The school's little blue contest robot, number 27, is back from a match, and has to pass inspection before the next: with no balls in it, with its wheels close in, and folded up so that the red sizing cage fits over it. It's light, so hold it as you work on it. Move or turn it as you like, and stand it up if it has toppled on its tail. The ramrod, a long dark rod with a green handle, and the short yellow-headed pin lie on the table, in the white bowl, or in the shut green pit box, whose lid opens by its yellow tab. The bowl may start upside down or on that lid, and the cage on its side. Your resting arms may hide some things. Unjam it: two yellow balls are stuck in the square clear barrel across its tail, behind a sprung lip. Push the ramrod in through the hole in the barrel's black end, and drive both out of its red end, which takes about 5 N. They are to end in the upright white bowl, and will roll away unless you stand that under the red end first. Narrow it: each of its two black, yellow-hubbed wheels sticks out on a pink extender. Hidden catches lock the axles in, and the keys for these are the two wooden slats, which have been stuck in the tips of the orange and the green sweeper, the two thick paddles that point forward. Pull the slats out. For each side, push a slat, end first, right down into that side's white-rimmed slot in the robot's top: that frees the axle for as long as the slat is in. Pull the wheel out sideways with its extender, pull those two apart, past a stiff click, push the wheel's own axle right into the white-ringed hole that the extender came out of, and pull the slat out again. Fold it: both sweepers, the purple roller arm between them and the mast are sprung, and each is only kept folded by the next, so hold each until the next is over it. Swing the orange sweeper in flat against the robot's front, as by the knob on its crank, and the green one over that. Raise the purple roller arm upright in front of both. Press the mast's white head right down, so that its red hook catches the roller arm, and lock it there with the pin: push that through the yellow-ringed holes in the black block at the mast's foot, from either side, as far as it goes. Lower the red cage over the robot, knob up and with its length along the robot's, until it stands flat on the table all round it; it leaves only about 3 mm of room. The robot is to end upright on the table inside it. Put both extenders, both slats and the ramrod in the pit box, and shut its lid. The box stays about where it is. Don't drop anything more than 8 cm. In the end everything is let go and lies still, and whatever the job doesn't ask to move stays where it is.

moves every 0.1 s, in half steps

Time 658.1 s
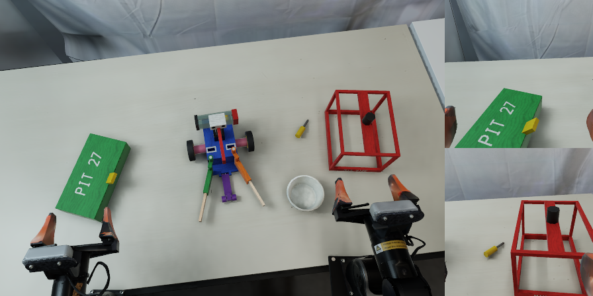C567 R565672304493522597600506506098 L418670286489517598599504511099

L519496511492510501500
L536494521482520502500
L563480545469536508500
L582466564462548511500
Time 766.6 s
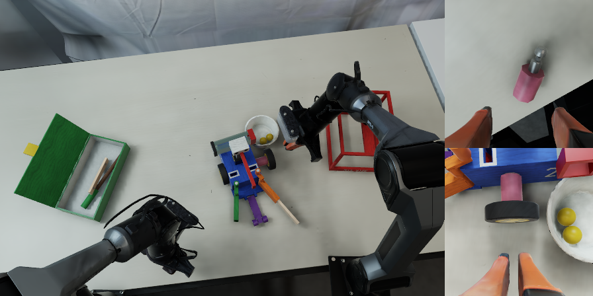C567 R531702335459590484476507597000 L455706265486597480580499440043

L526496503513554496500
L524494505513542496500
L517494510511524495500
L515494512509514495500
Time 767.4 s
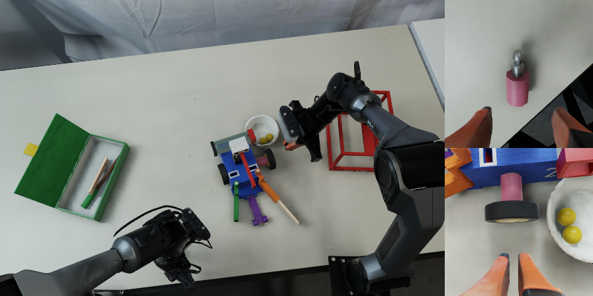C567 R531702335459590484476507597000 L458706264483598486565501424043

L509494511506504497500
L505496507
hold
hold
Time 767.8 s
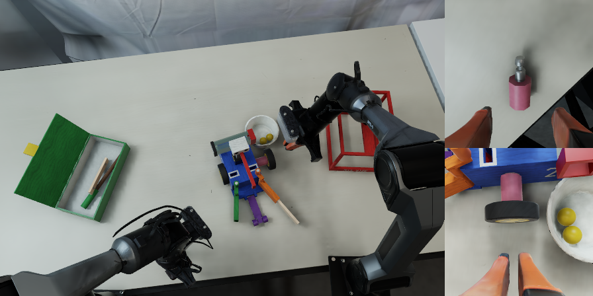C567 R531702335459590484476507597000 L459706265484598489564502423043

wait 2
L498510498
L496520497
L490540497
L483556492
L481558489
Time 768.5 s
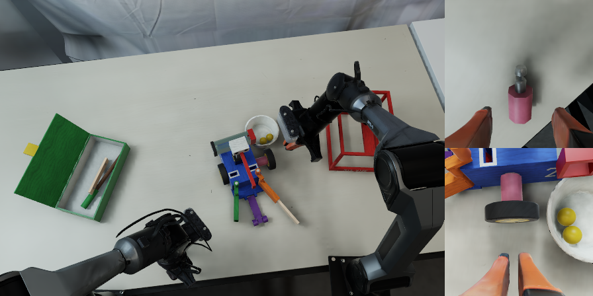C567 R531702335459590484476507597000 L458711266485598490564502423043

L481554491
L485542492
L485534492
L487522492
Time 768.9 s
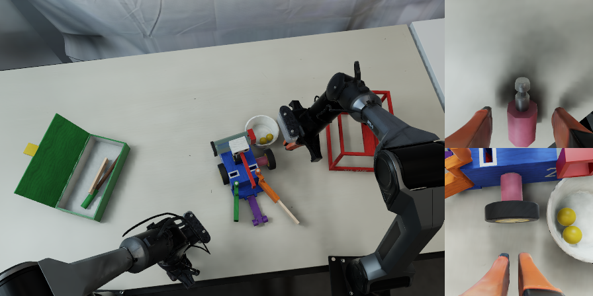C567 R531702335459590484476507597000 L458717265486599491563502423043

L487514492
L487510492
L487508490
L487508490
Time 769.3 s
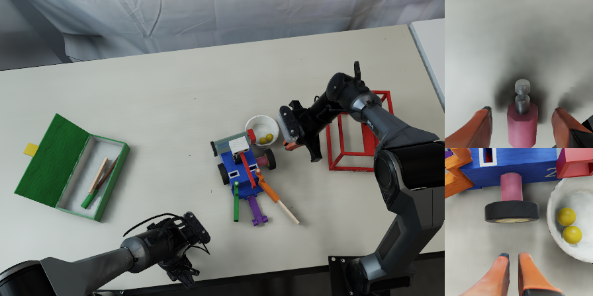C567 R531702335459590484476507597000 L457717265486599491563502422043

L487508490
L491506493
L495504495
L496502497
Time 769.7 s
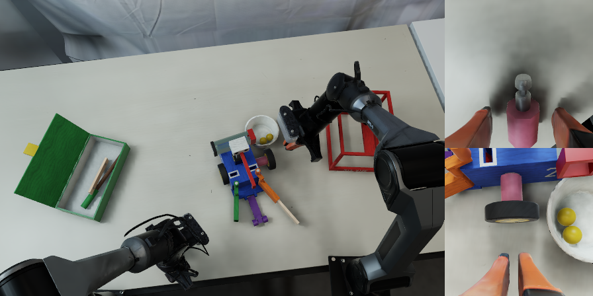C567 R531702335459590484476507597000 L456718264484598490563502422043

hold
hold
hold
L502500500500500498460
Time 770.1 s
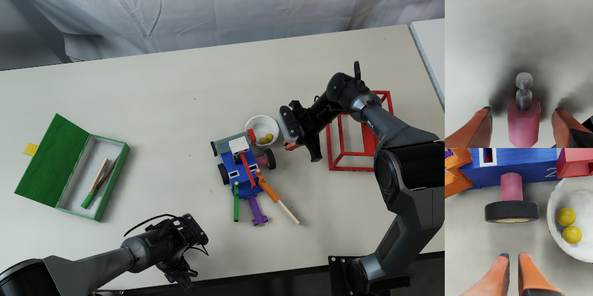C567 R531702335459590484476507597000 L456718264484598490563502422035

L502500500500500498460
L500500500500500498473
L500500500500500498480
L500500500500500500480
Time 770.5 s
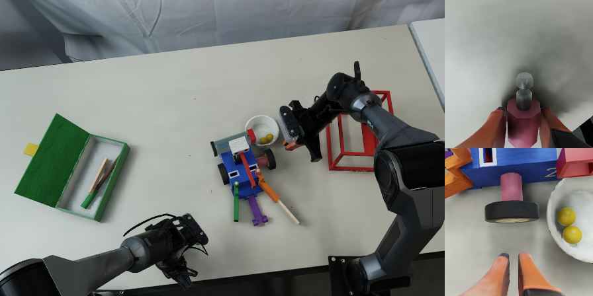C567 R531702335459590484476507597000 L456718264484598489563502422022

L500500500500500500480
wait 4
L500482500
L500464500
L500460500
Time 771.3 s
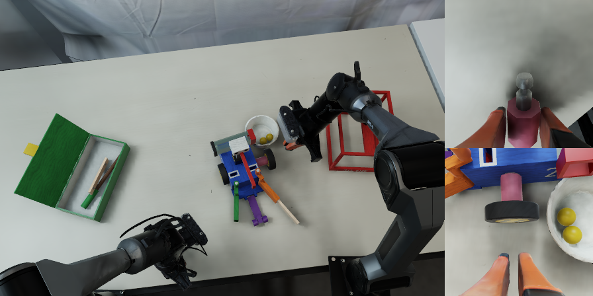C567 R531702335459590484476507597000 L456716264485598490563501422022

L502464500
L501476504
L503484508
L486484557508504501490
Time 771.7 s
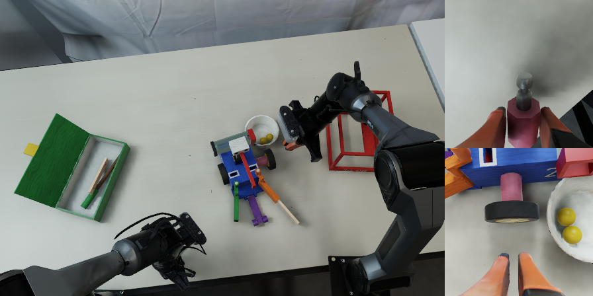C567 R531702335459590484476507597000 L455713265485598489564501423022

L470480603514510500490
L444474634516514504490
L426472641513516510490
L409468637506516513490
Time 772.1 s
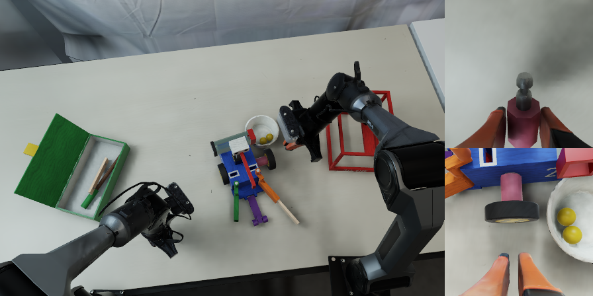C567 R531702335459590484476507597000 L447710285484599497561507421022

L400466630502514514490
L389464620498514514490
L386464616494512511490
L384468615495514509490
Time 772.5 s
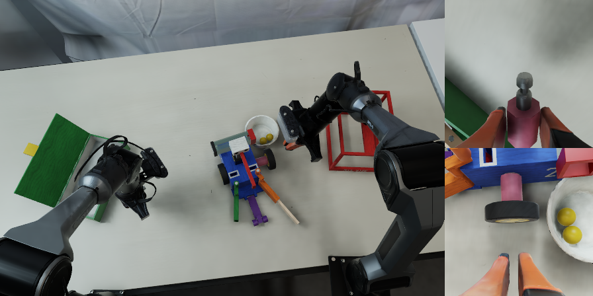C567 R531702335459590484476507597000 L429705305479598497557510418022

L384472615495516507490
L387478618499520506490
L389484618501522504490
L400490612508522503490
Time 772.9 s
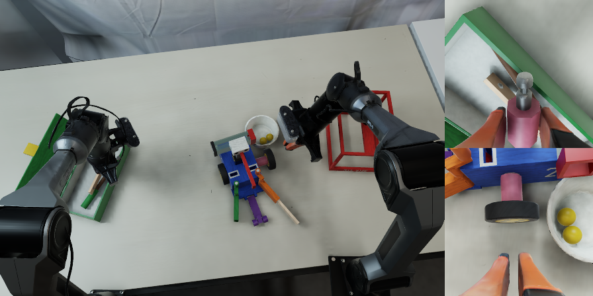C567 R531702335459590484476507597000 L411703325478598500549510413022

L407496605509522505490
L440496571507516505490
L468496542505512505490
L487506520504506503490
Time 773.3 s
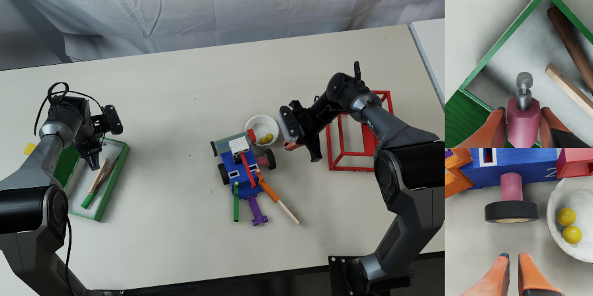C567 R531702335459590484476507597000 L402705334478598503543512410022

L494516515
L496538514
L497556510
L497554506
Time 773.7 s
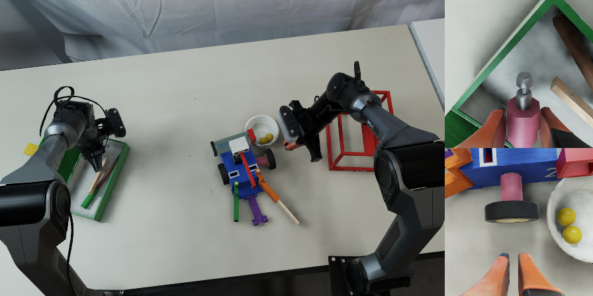C567 R531702335459590484476507597000 L402711335478598504542513410022

L497542506
L499520508
L499506510
L497498508
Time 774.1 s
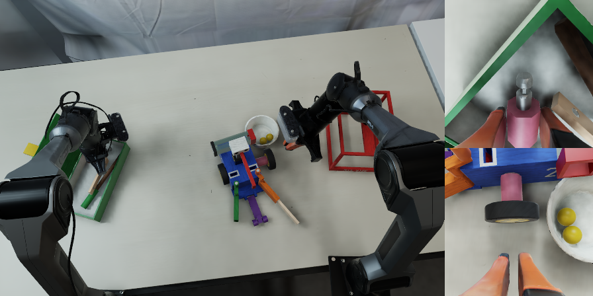C567 R531702335459590484476507597000 L402716335478598504542513410022

L497498506
L499498506
L499496506
L497498506
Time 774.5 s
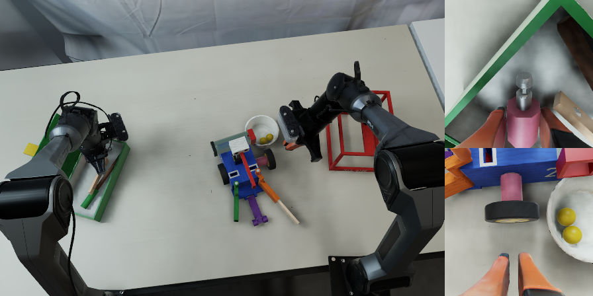C567 R531702335459590484476507597000 L401716335478597504542513410022

L497498504
L499498504
L499496504
L499496504
L501498504
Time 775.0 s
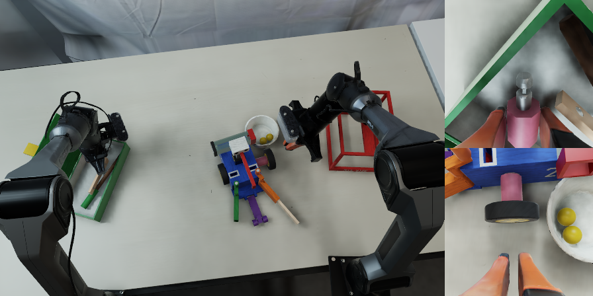C567 R531702335459590484476507597000 L401716336477597504542514410022

hold
hold
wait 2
L500500500500500500514
L500500500500500500513
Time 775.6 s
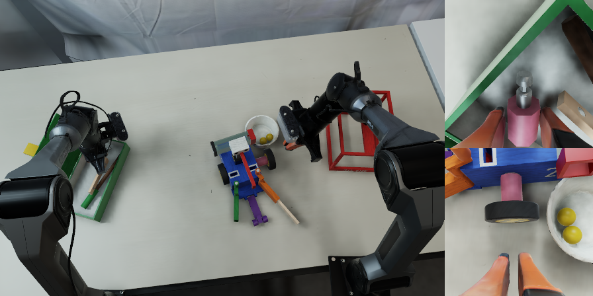C567 R531702335459590484476507597000 L401715336477597505542514410028

L500500500500500500510
hold
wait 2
L500478498
L500456498
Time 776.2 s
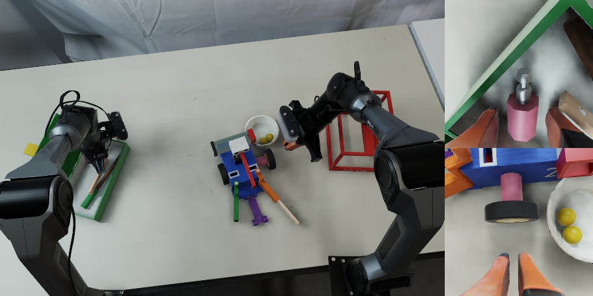C567 R531702335459590484476507597000 L401714336477597505542514410033

L500440498
L503434494
L507454493498502498523
L511472493499502496523
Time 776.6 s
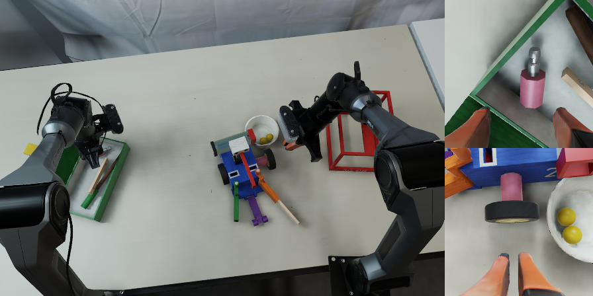C567 R531702335459590484476507597000 L401706337476597506541516410050

L560480488498510484511
L605476484500516472500
L645474475501522462500
L660478463500526458500
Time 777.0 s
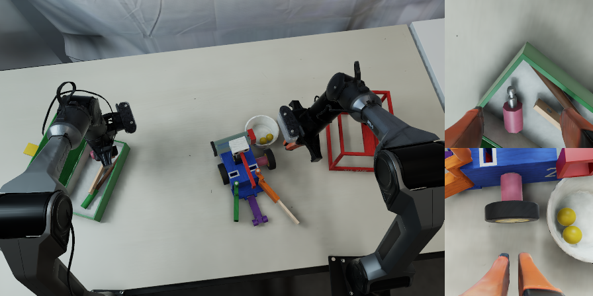C567 R531702335459590484476507597000 L417702336490599509535512407056

L662488451498526455500
L659494445498526455500
L659502447500520454500
L659506455505514450500
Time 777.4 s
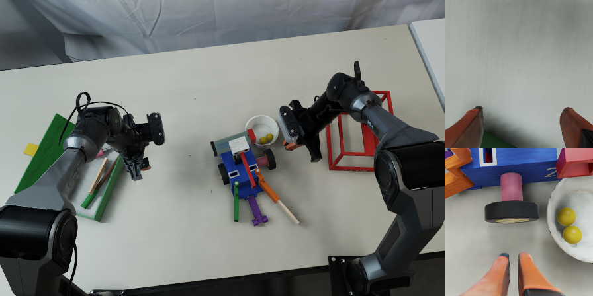C567 R531702335459590484476507597000 L443702328515599507524504403056

L660492481509500449500
L659476505511488447500
L642458523511482449500
L625446529510482453500
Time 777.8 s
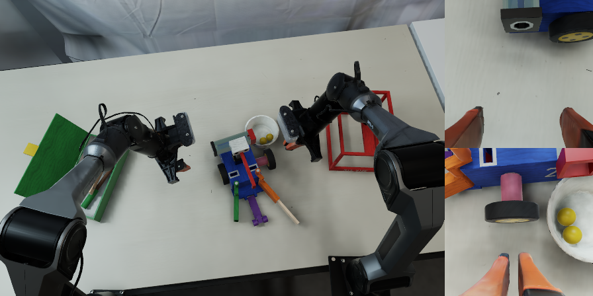C567 R531702335459590484476507597000 L467699328541590514529501404056

L593448527507486463500
L569454523506490471500
L538472515502494482500
L519488509501496490500
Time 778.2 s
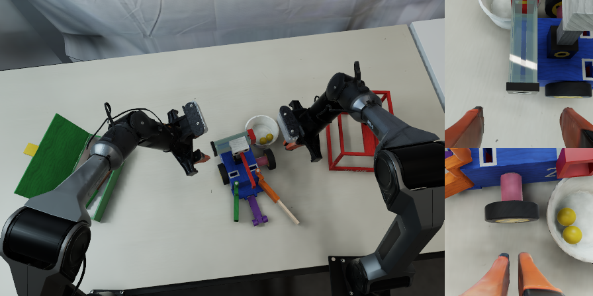C567 R531702335459590484476507597000 L477693331552583519534500406056

L510496503
L506498503
L504498501
L504498501
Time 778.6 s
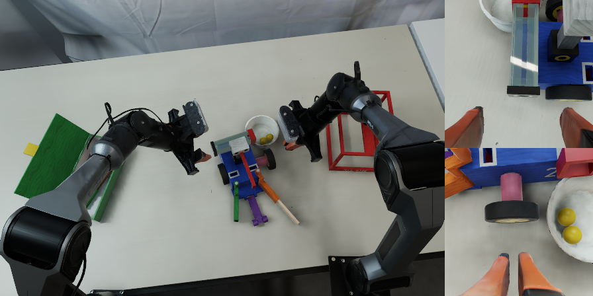C567 R531702335459590484476507597000 L478693331553583519535500406056

hold
hold
hold
hold
